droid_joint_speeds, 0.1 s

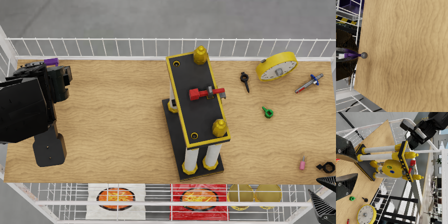R joints -16 -89 59 -118 -61 -17 10, 425 -210 186, 61 72 -35, 77 -64 1, 20. L joints -61 30 -66 -55 -81 -40 -38, 681 256 61, 55 4 -83, -15 99 -5, 4. Camera 238 30 1025, 35 0 -94, 1 -100 0

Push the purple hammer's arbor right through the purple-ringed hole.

[0.00, 0.00, 0.00, 0.00, 0.00, 0.00, 0.00, 0.79, 0.00, -0.01, 0.00, 0.02, -0.01, 0.00, 0.01, 1.00]
